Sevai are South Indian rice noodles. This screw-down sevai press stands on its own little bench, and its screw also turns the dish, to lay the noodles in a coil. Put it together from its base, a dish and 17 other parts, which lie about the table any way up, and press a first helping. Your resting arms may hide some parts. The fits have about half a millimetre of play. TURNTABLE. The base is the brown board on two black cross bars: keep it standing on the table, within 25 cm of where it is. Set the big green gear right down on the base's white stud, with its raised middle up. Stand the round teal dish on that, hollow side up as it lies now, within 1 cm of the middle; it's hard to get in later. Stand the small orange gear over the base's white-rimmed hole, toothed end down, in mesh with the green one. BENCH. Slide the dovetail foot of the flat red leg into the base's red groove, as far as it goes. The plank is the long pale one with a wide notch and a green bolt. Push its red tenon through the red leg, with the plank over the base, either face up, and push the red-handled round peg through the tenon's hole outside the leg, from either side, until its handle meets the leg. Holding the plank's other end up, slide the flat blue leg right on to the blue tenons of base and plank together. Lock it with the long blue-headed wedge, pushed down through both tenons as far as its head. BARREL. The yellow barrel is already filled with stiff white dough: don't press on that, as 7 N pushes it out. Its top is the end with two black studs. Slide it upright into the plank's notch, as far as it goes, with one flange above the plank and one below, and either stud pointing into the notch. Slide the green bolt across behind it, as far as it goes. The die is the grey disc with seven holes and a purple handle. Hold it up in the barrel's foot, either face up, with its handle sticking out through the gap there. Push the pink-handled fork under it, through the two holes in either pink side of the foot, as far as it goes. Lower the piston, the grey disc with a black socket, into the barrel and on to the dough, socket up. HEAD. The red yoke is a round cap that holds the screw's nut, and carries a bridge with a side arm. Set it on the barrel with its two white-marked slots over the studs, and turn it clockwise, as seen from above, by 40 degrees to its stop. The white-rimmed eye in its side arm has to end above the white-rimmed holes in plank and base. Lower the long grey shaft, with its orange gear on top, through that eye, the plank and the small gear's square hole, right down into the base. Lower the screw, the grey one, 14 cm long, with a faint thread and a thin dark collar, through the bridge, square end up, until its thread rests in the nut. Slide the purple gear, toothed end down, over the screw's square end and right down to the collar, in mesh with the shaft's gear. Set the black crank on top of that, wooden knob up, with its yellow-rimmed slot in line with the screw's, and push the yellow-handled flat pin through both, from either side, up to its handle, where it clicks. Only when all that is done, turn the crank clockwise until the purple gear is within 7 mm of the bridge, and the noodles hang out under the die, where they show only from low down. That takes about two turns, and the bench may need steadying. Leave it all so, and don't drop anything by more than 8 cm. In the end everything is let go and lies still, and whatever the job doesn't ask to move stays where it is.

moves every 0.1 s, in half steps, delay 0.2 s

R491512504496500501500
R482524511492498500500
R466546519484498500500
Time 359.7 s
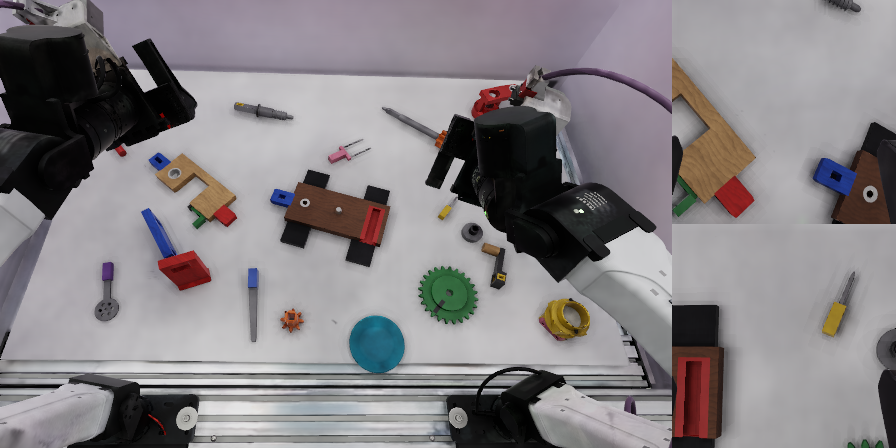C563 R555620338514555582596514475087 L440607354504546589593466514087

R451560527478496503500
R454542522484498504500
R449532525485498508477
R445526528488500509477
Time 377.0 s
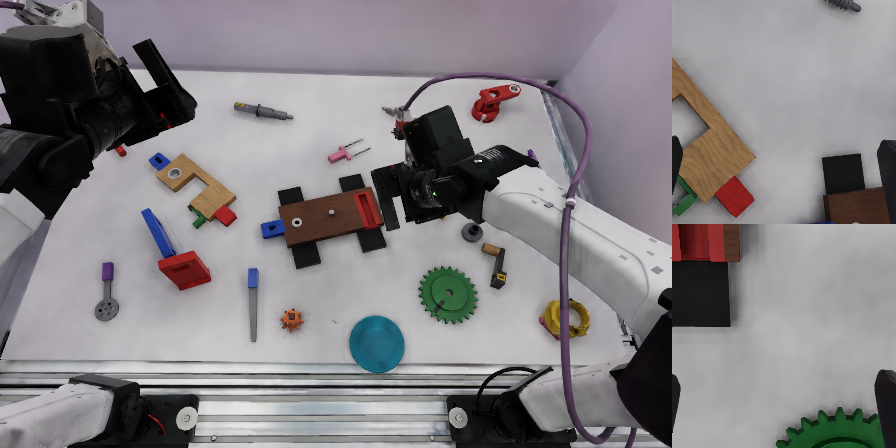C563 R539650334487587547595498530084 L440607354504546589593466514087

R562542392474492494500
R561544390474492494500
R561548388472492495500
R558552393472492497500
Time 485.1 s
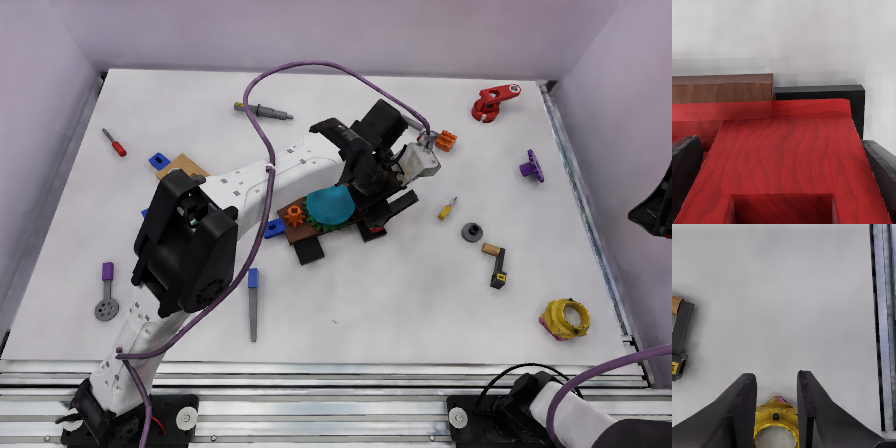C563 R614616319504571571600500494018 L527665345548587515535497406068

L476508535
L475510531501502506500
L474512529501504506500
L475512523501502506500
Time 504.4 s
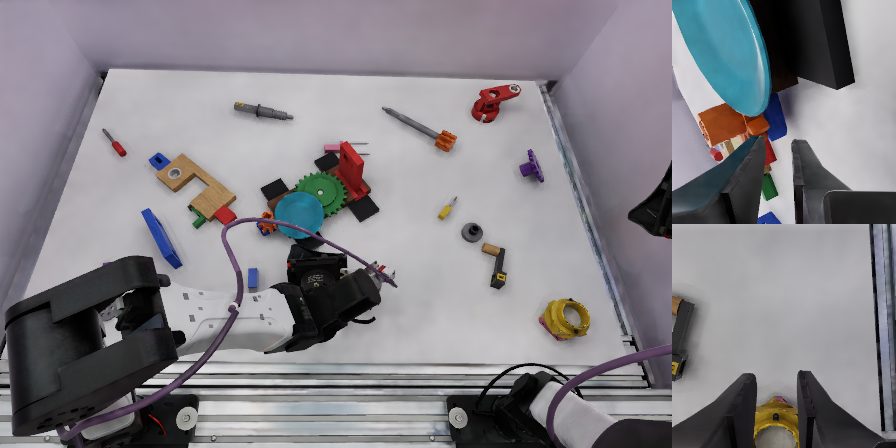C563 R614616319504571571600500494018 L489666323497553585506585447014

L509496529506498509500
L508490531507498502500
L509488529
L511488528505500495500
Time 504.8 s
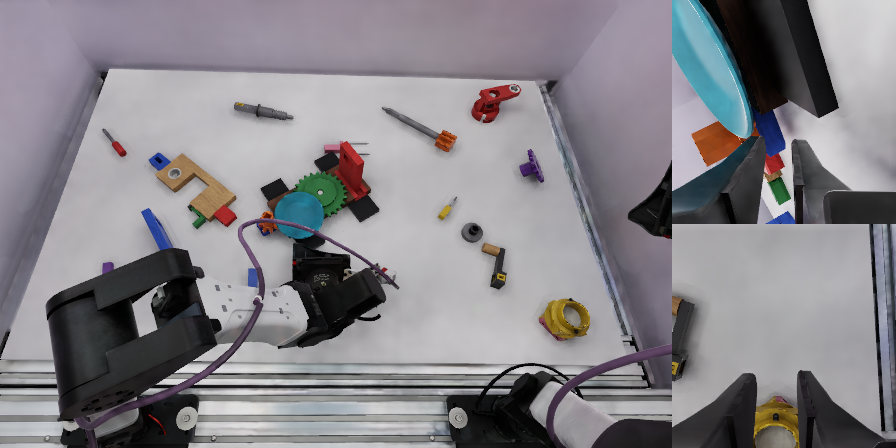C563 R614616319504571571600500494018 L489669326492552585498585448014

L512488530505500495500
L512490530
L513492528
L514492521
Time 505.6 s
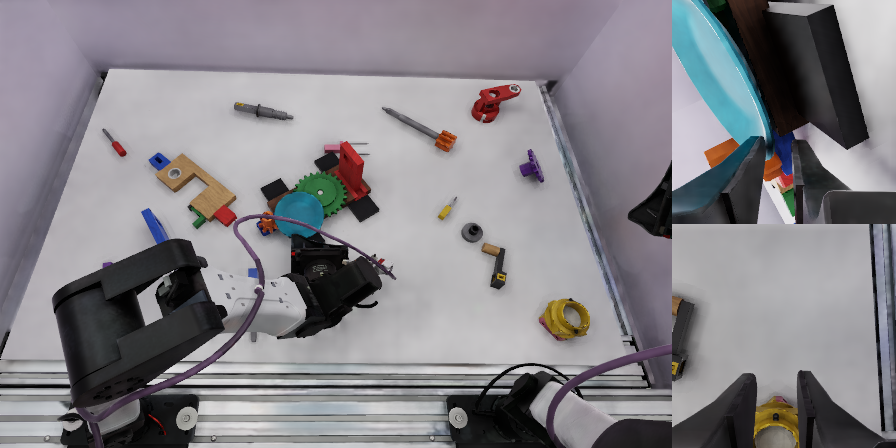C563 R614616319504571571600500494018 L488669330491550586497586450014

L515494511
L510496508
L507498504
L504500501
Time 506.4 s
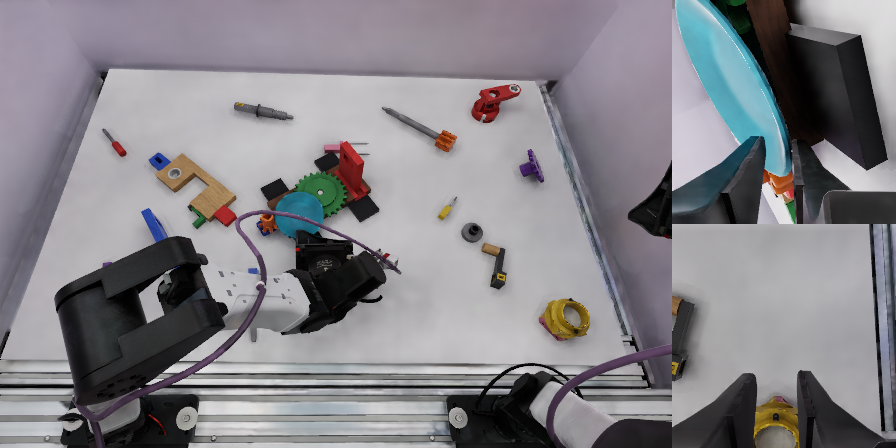C563 R614616319504571571600500494018 L490668332492550587499587450014

hold
L498502499
L497504497
L499506496500500500495
L499506496500500500495
L499506496500500500495
L499506496
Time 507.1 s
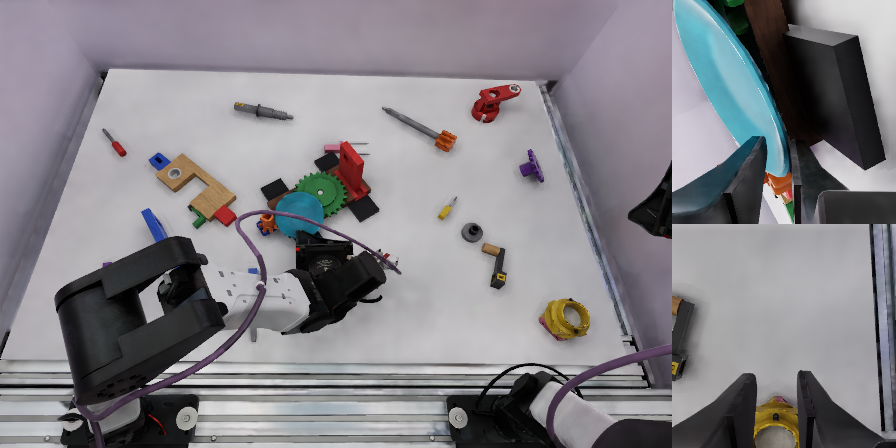C563 R614616319504571571600500494018 L490668332492550586499587450010

L499506496500500500494
L499506496500500500495
L499506496
L497506497
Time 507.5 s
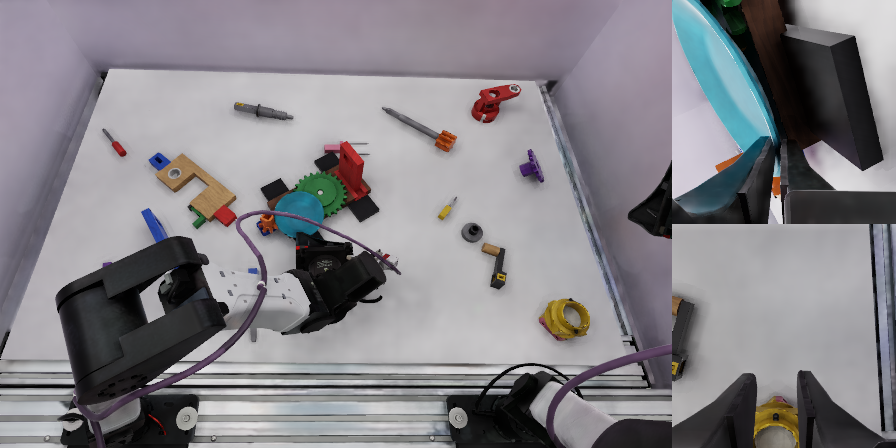C563 R614616319504571571600500494018 L490668332492550586499586450005

L497504497
L495506497
L495504497
L501488504
L506470509
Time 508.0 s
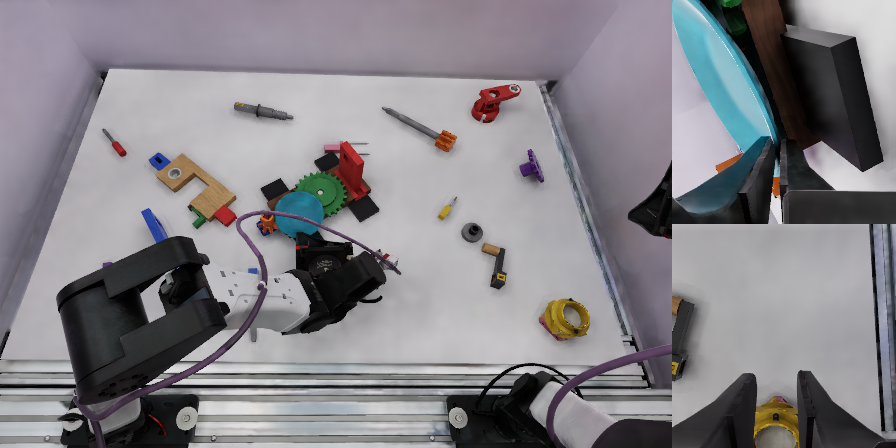C563 R614616319504571571600500494018 L490668332492550586499587450005

L514454513
L520438516
L520440514
L515450511
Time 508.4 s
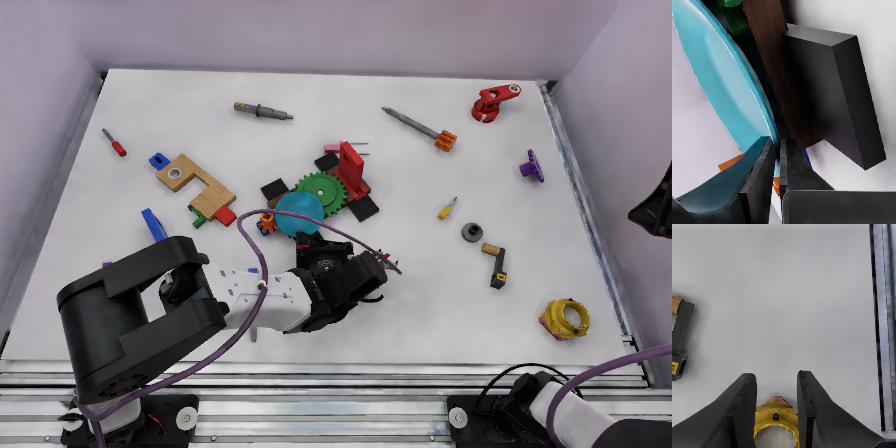C563 R614616319504571571600500494018 L490668332491550586498586449005

L508458506
L508458506503500495497
L510458508504500493497
L511456510504500491497
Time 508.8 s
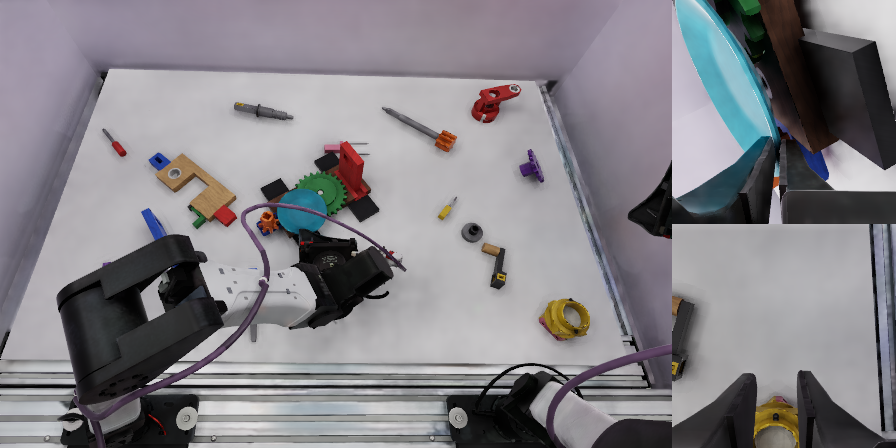C563 R614616319504571571600500494018 L491666332490551585496585448005

L513458509504500491497
L510468508504500493497
L503486505
L496504501
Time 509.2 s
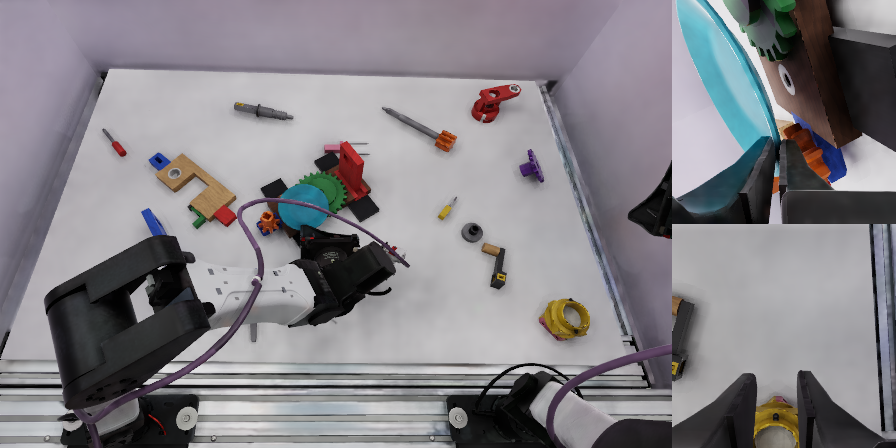C563 R614616319504571571600500494018 L493662333492550586498586449005

L494510499
L496510499
L496510499
L498510499
L498510499
L498508499
L498508499
L498508499
L498508499
L502506508496506501497
L507502519492510500497
L515492537487522499497
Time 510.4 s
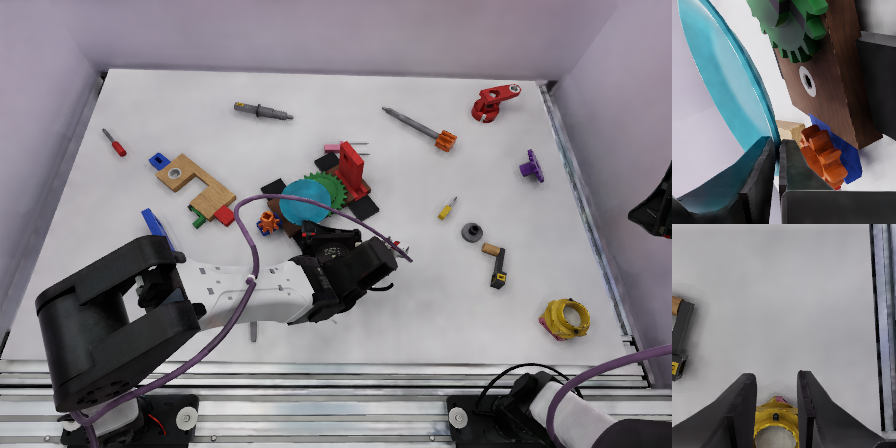C563 R614616319504571571600500494018 L493660334493550586500587450005

L527480551486530495497
L531476542490528494497
L541464541495530489497
L549454539499532486497
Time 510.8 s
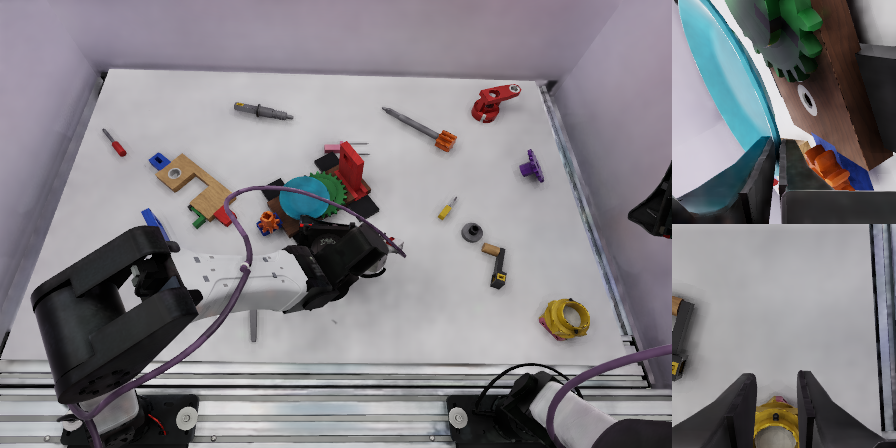C563 R614616319504571571600500494018 L492662338496556583493583444005

L549446541502530483497
L542454535504522484497
L537458526508516484497
L537464516508510484497
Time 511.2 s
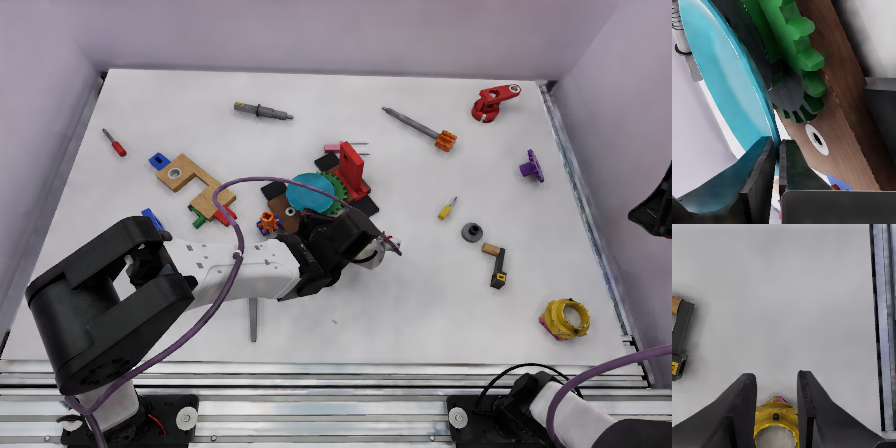C563 R614616319504571571600500494018 L494664343505561579486579440005

L534472512508508484497
L527480510507506486497
L523486509507504488497
L520496505506504490497
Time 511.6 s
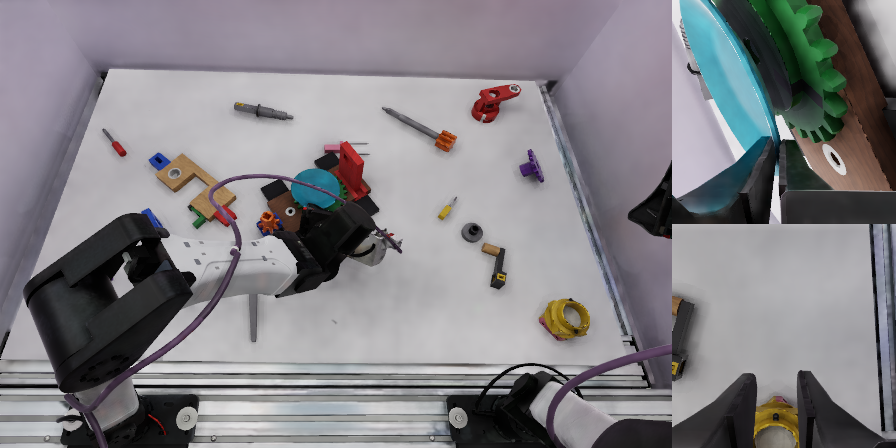C563 R614616319504571571600500494018 L496663344510560580485580442005

L516498504504502491497
L513500503502502493497
L511502501
L510500500
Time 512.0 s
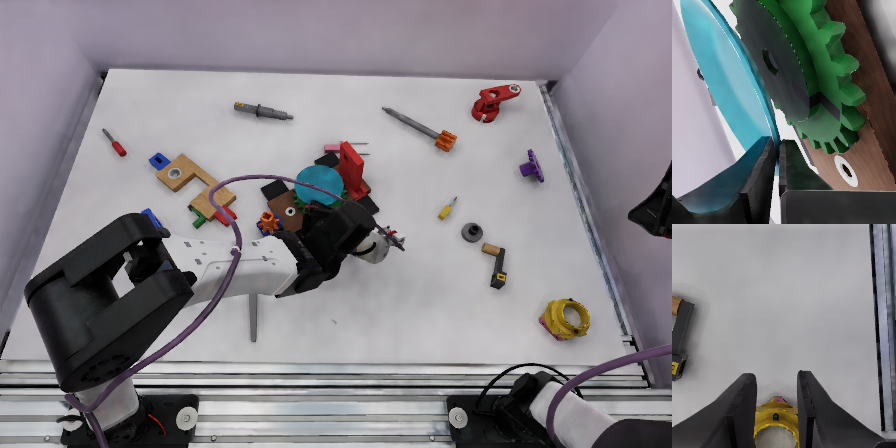C563 R614616319504571571600500494018 L497662345512558581488582444004

L510500500
L510500500
L508500500
L506502499
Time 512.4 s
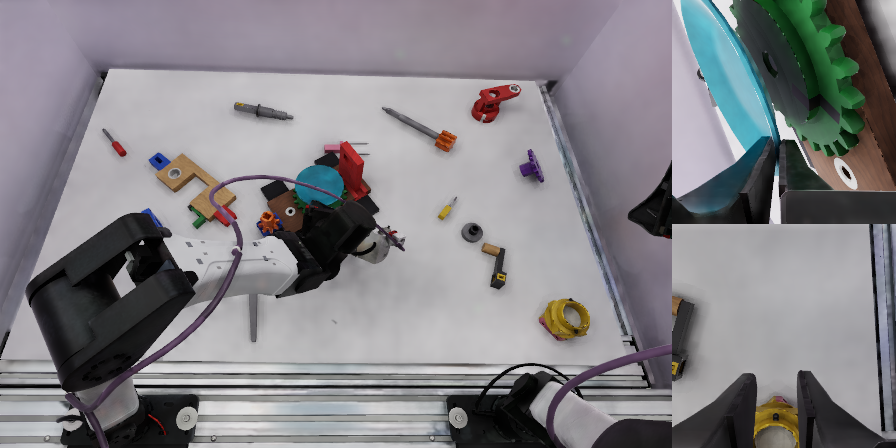C563 R614616319504571571600500494018 L497662345512557581488582444004

L504502499
hold
hold
hold
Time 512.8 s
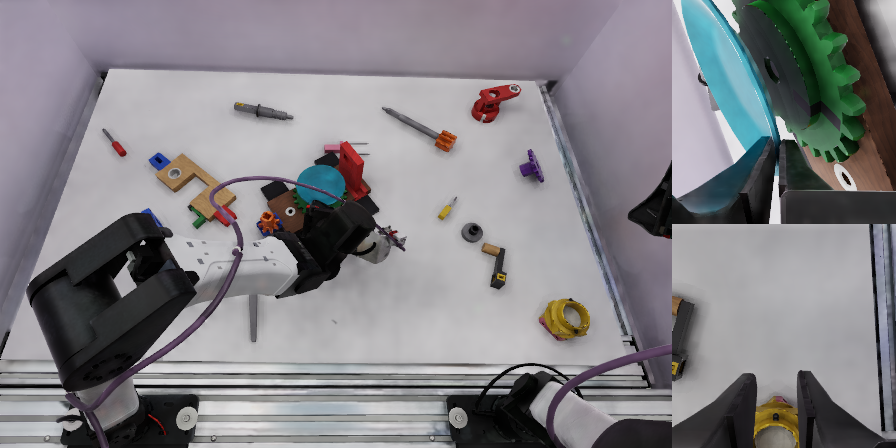C563 R614616319504571571600500494018 L498662346513557581489582444004

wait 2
L500500502502500500497
L502502501504500499497
L502506501
L502512500
L498512500
L498510500
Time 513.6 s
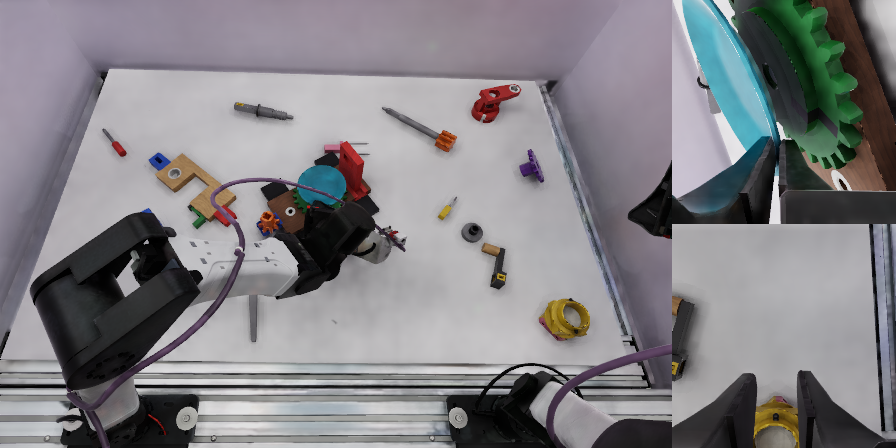C563 R614616319504571571600500494018 L498663346514556581489583445004

L496510499
L496510499
L496508499
hold
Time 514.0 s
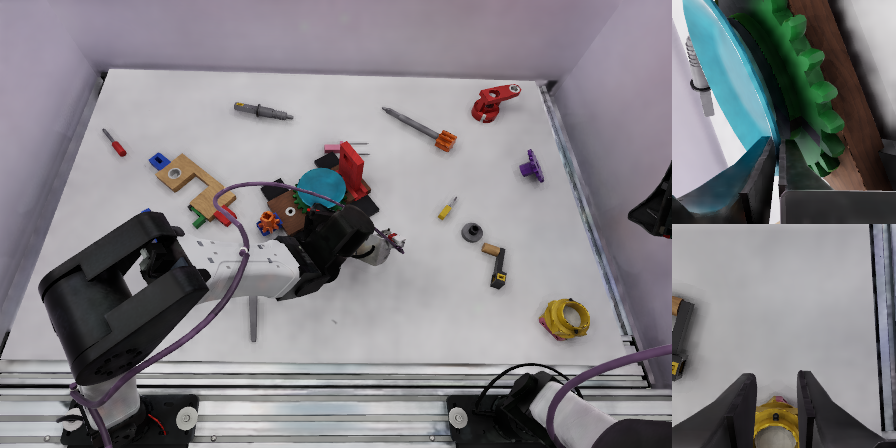C563 R614616319504571571600500494018 L498665346514556581490583445004

hold
hold
hold
hold
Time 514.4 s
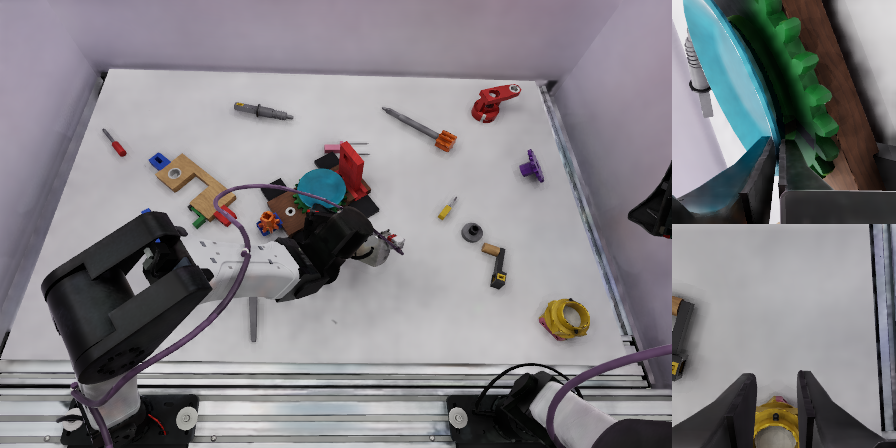C563 R614616319504571571600500494018 L498665346515556582490583445004

hold
L498500500500498502514
L500496500500500500507
L500494502500500500515
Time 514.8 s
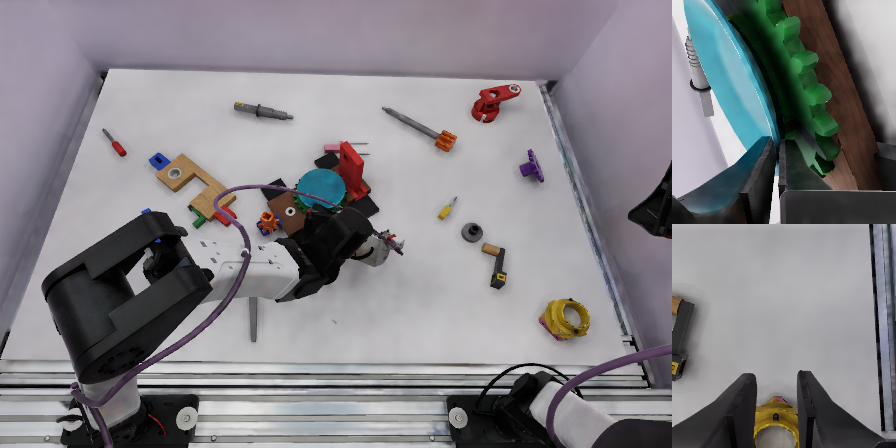C563 R614616319504571571600500494018 L498665346514555582490583446005

L503490505500500500506
L503490503500500500506
L503490503
L501488496
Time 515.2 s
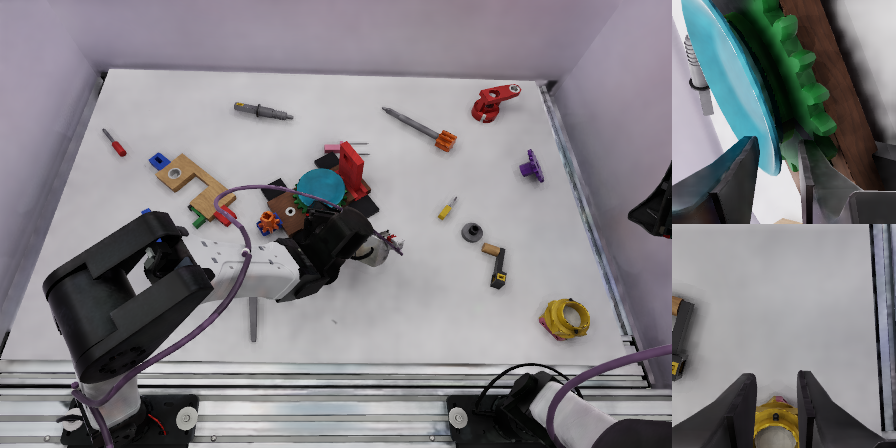C563 R614616319504571571600500494018 L498666346514555582489583446019

L499486486
L495476472
L494466458
L494456452
L495446454
L497448470500498492500
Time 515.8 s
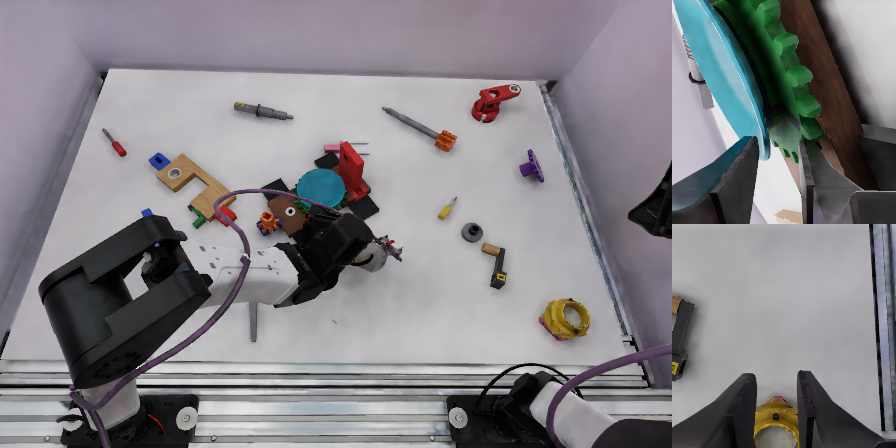C563 R614616319504571571600500494018 L497666342513556582487583445019

L496458484500496492500
L496472493501496494500
L497480495501496494500
L499478494501496494500
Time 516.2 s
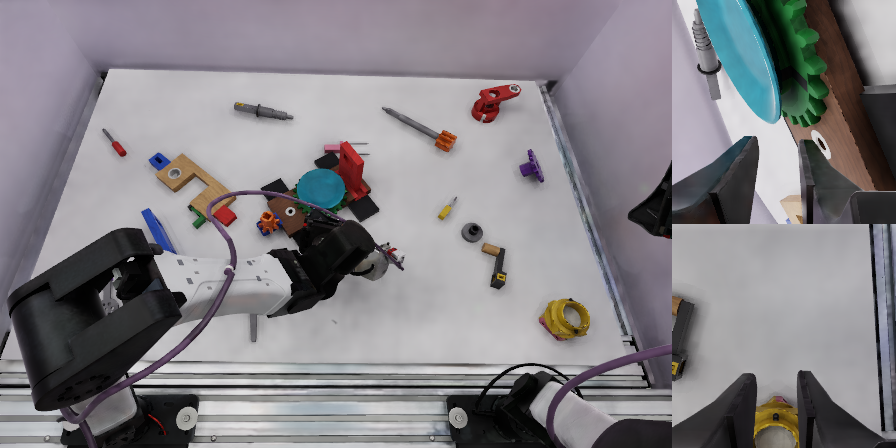C563 R614616319504571571600500494018 L497661338514556582486583445019

L499478496501496494500
L501478496501498494500
L503478497502500493500
L504484499
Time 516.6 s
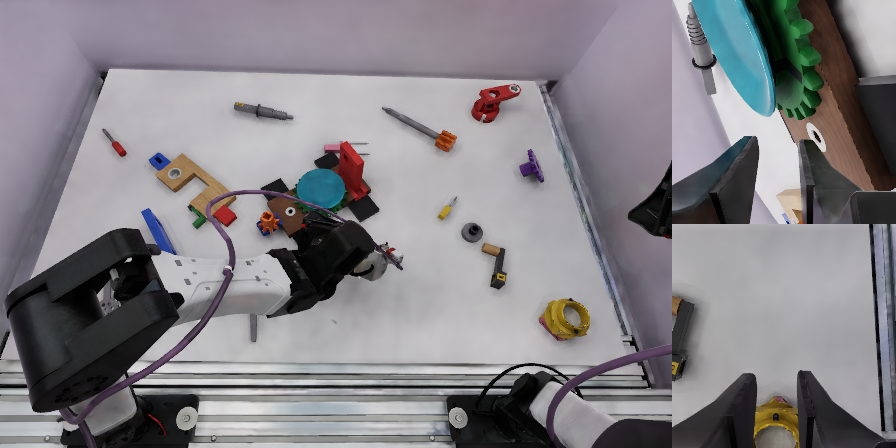C563 R614616319504571571600500494018 L496661338513557581487582445019

L502494500
L500504502
L500506500
L500506500
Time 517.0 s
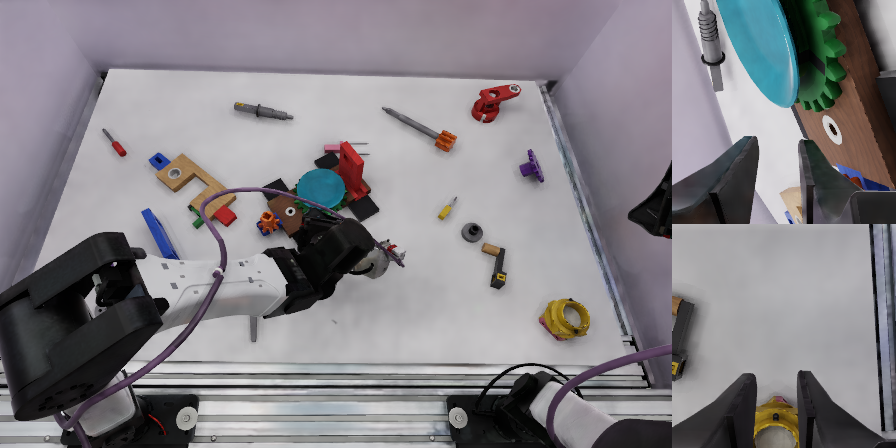C563 R614616319504571571600500494018 L496658338514555582489583446019

L500504502
L502504501
L502502501
hold
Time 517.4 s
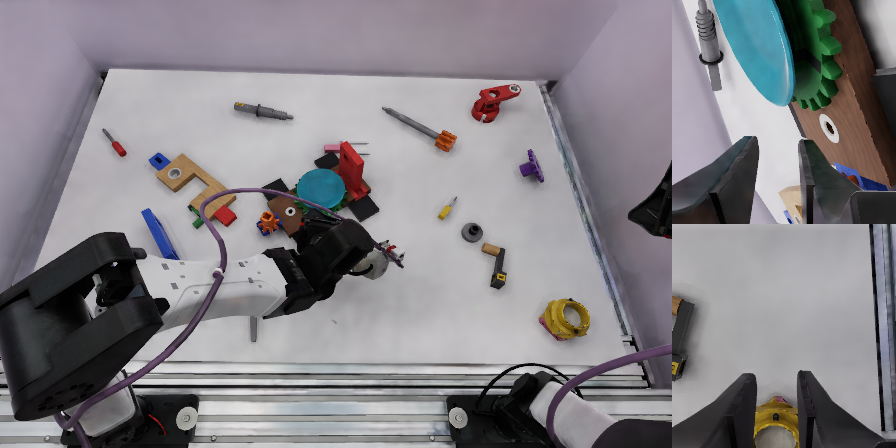C563 R614616319504571571600500494018 L496659337514556582489583445019

hold
hold
hold
L500504500
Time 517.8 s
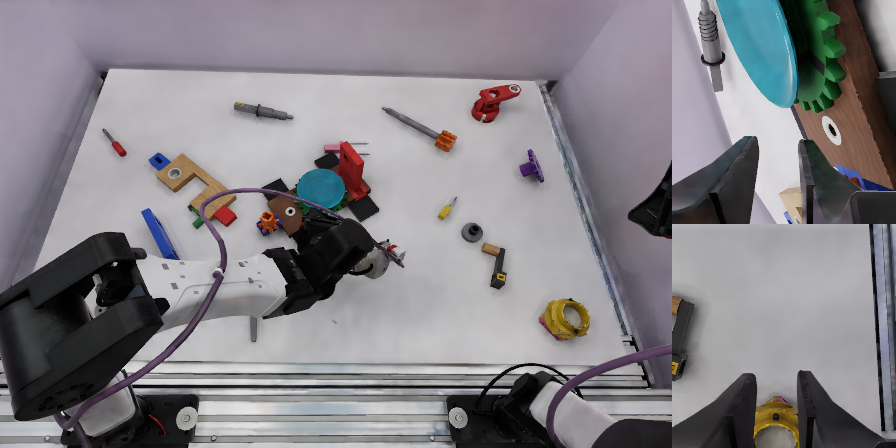C563 R614616319504571571600500494018 L496658338514555582490583446019

L494502499492498500537
L486502501485498499537
L473500500474494496527
L467492502465492492500
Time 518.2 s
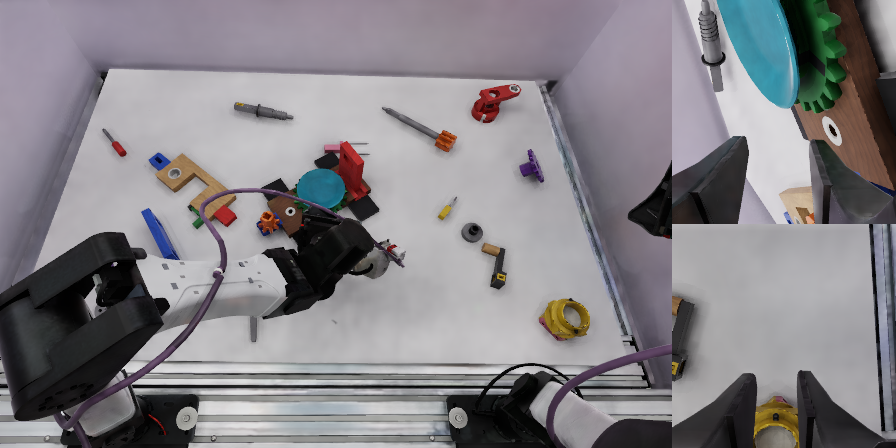C563 R614616319504571571600500494018 L496659337514556582490583445042

L458476506458486488500
L458466506454484482500
L456470498450482481500
L454480489446482482500
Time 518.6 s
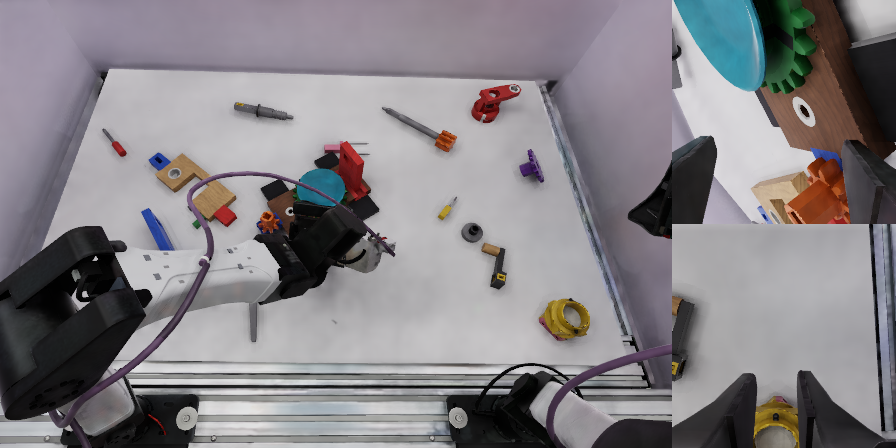C563 R614616319504571571600500494018 L491660338511567573493574433056

L453488483442480483500
L452488479442480481500
L453486477443478479500
L454488474443478479500
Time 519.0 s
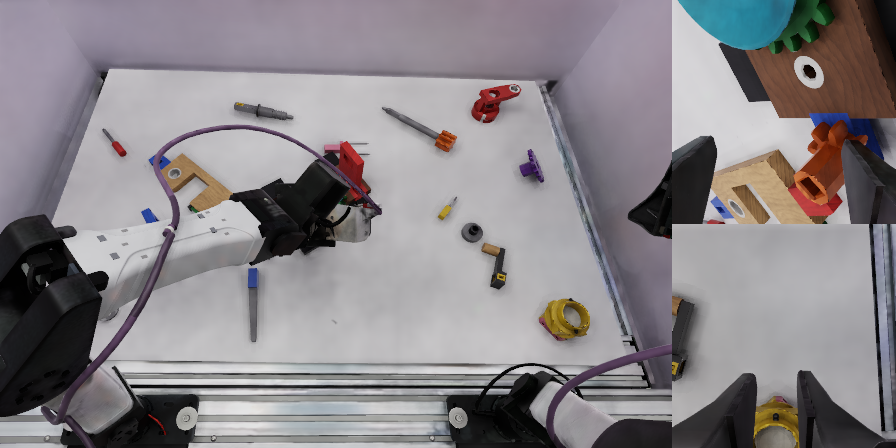C563 R614616319504571571600500494018 L485657340511580559506558419056

L458488473443476479500
L462490472443476479500
L462496472443474479500
L461506468441474479500
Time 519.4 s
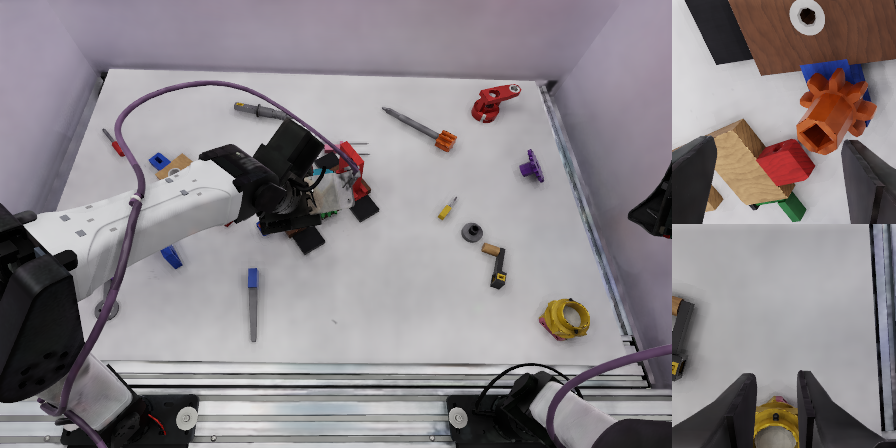C563 R614616319504571571600500494018 L478653341513590542521539411056

L463508466441474479500
L467504467443474479500
L484510469456482482500
L499516471468488487500
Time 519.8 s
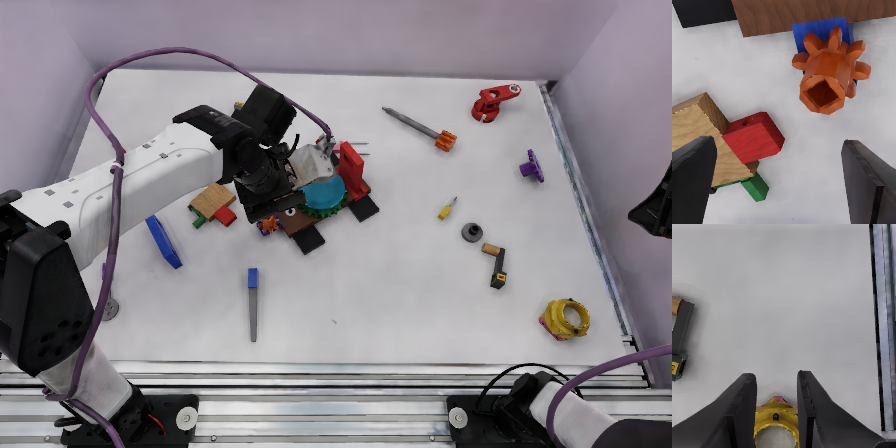C563 R614616319504571571600500494018 L471653341517595525536518409056

L509522471477496491500
L511522477482498494500
L510524481484498496500
L510526483487498497500
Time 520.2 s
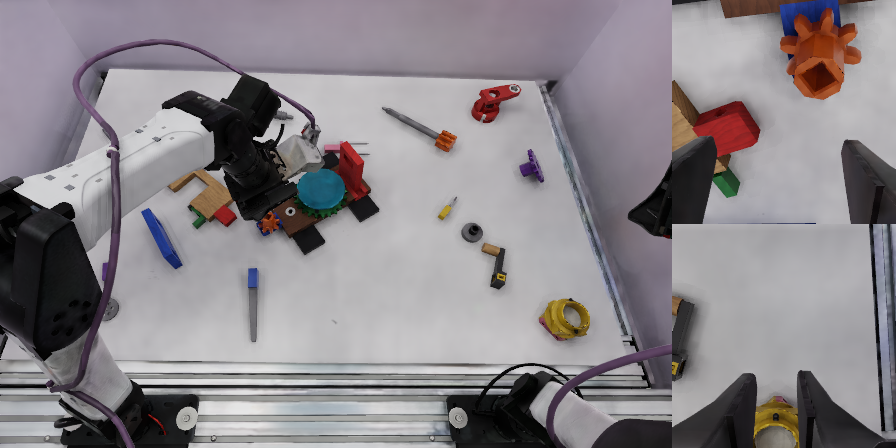C563 R614616319504571571600500494018 L469655340521596517543507410056

L510528483487498497500
L508524484487500497500
L508520484487500497500
L508514484489500497500
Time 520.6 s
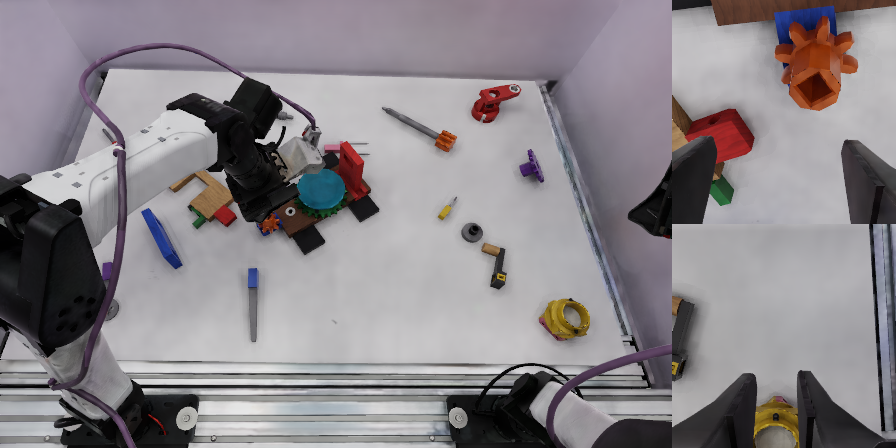C563 R614616319504571571600500494018 L469656340521597516544505410056

L508512484489500497500
L508510484489500497500
L508510482489500497500
L506510482489500497500
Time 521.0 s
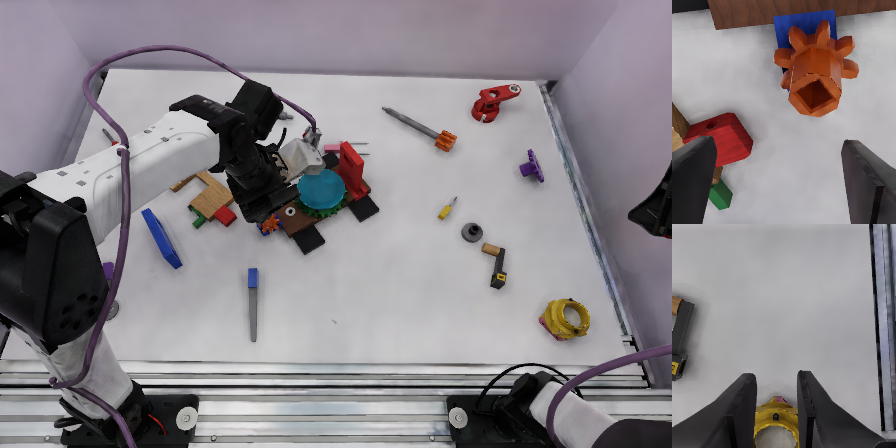C563 R614616319504571571600500494018 L470657340521597515544505410056

L504506484491500498500
L501502487494500499500
L500500492
L499500496
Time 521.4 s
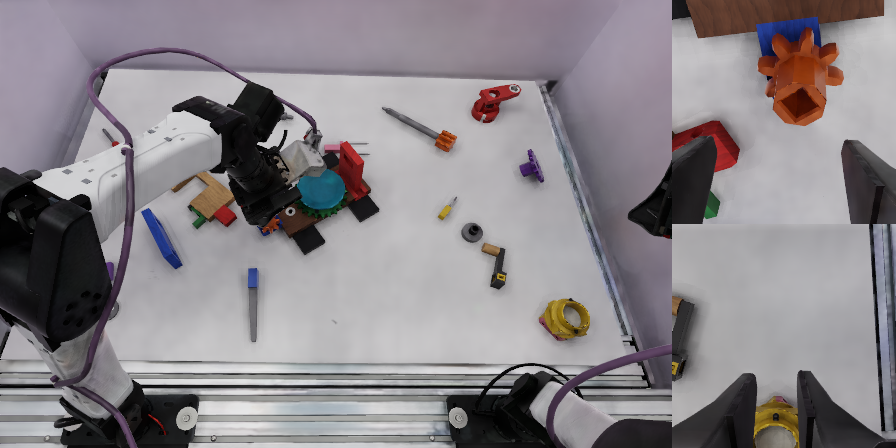C563 R614616319504571571600500494018 L471659339522597512544501410056

hold
hold
hold
hold
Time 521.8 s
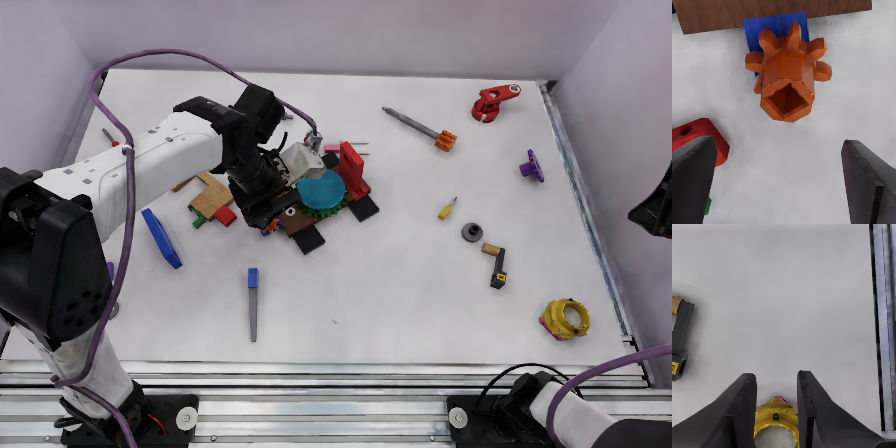C563 R614616319504571571600500494018 L470659338522597510544499410056

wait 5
L503502503502496500500
L505506503500490500500
L507510502500482500500
L509514504500478500500
L510516506502474501500
L508518506502472501500
L506526507502474501500
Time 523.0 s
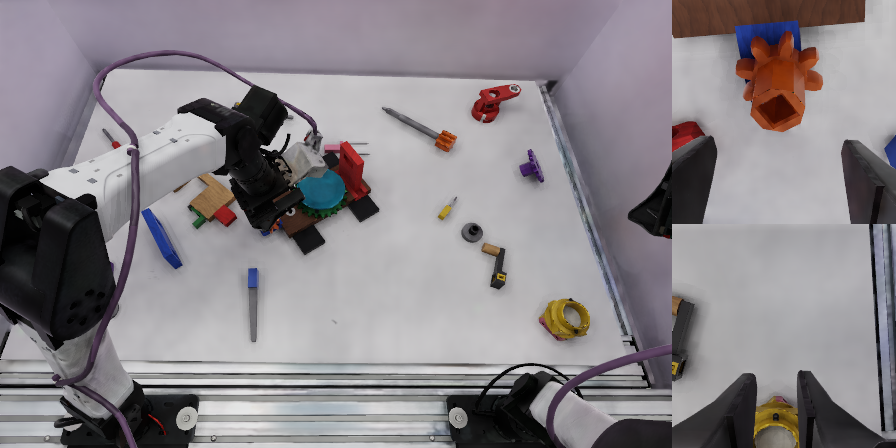C563 R614616319504571571600500494018 L472660337522597510550498413056

L504532507500474502500
L501528506501482504500
L499528506503488503500
L499524506503492503500
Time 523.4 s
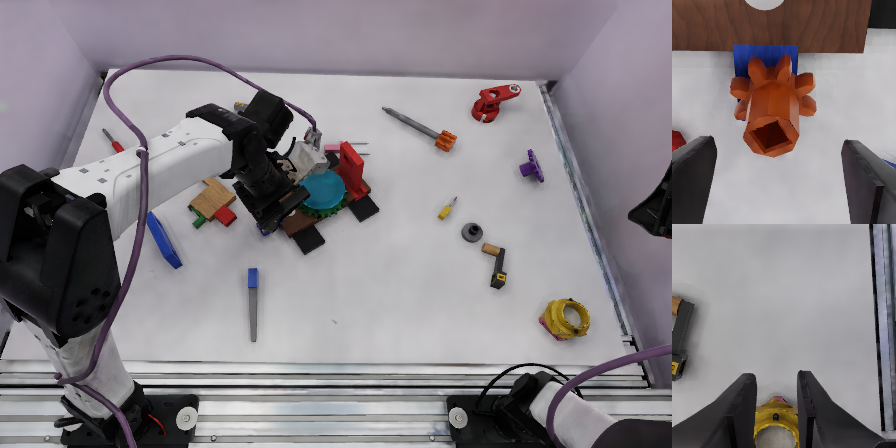C563 R614616319504571571600500494018 L474662337521597512559497419056

L499524506505494503500
L498524509505496503500
L498526509
L498526509
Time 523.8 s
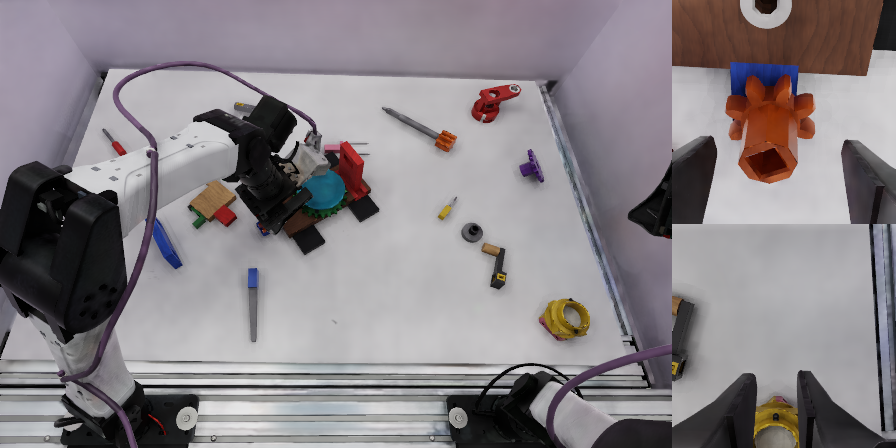C563 R614616319504571571600500494018 L474665338520597513562497421056

L498520507
L497514505
L495510503
L495508503
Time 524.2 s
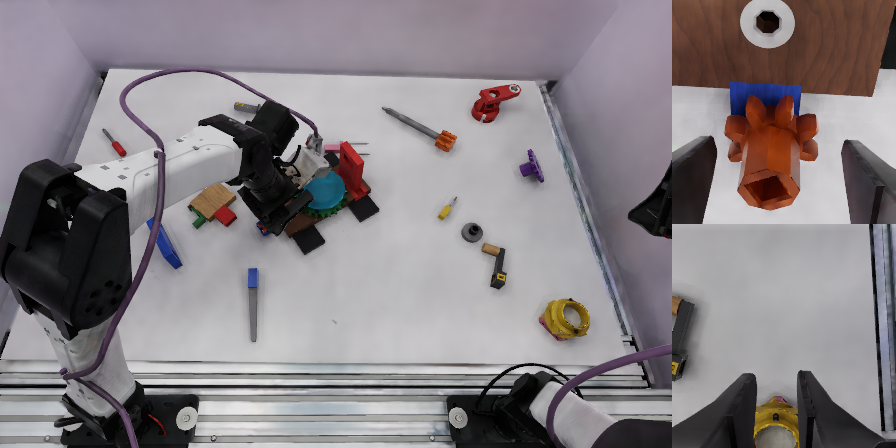C563 R614616319504571571600500494018 L475668338520597513562498422056

L495508503
L494508501
L494506501
L496504501
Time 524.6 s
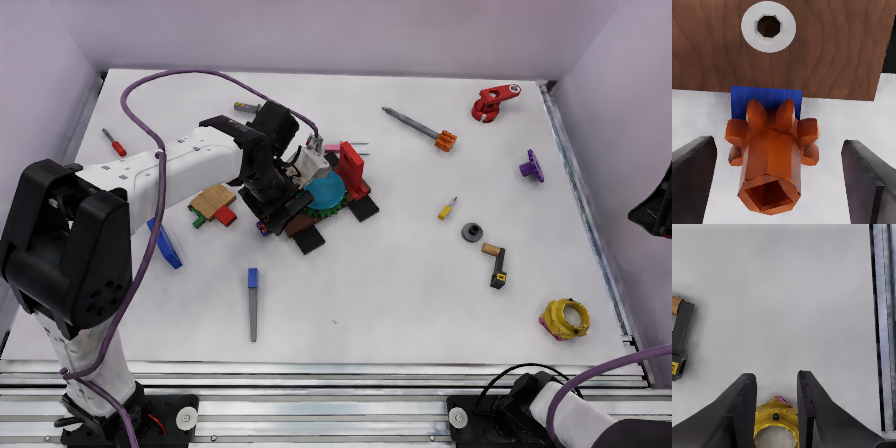C563 R614616319504571571600500494018 L475668339520597514562498422056

hold
hold
hold
hold
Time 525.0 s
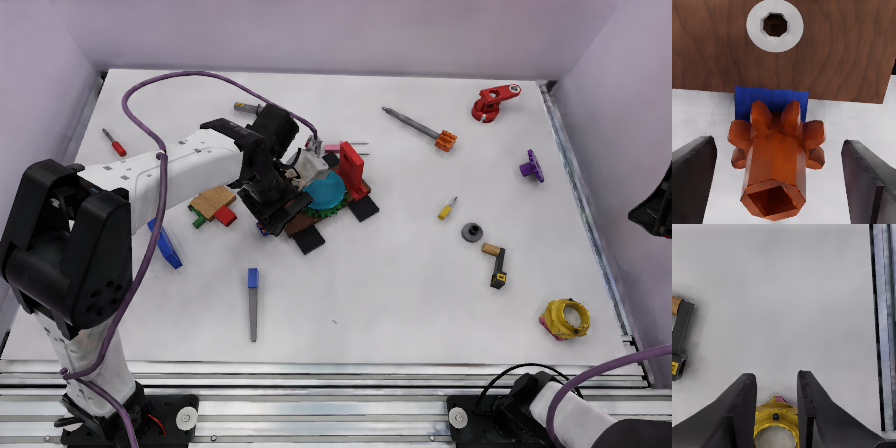C563 R614616319504571571600500494018 L474669339519597514563500422056

hold
L500498500500500498460
L500498500500500498460
L500498500500500498460
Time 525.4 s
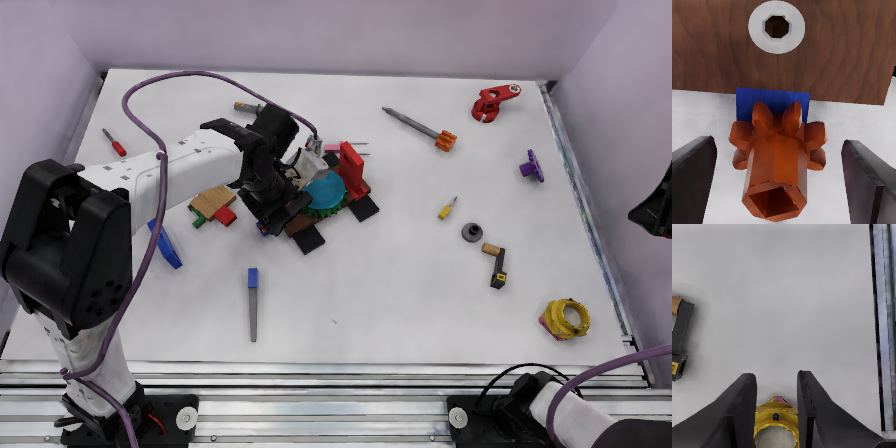C563 R614616319504571571600500494018 L474669339519597515563500422051

L500498500500500498462
L502498500500500498462
L502498500500500498462
L502488500
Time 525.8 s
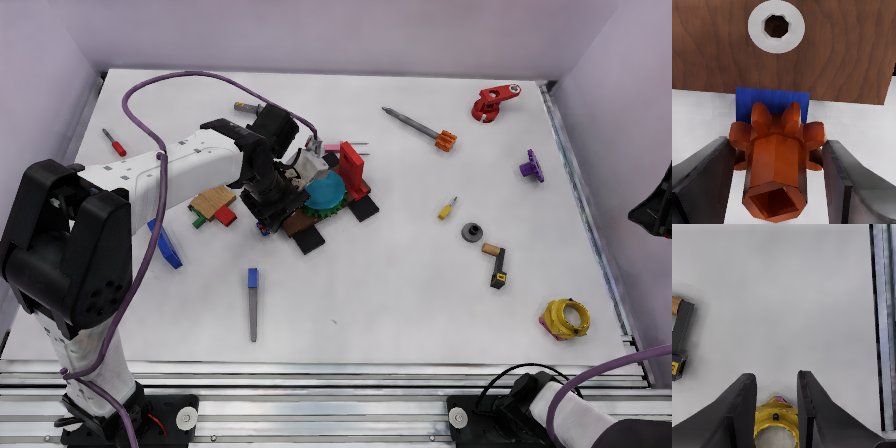C563 R614616319504571571600500494018 L474669339519597515563500422040

L500476500
L502464500
L502450500
L502452501
L503456505
L503464503
L503466503
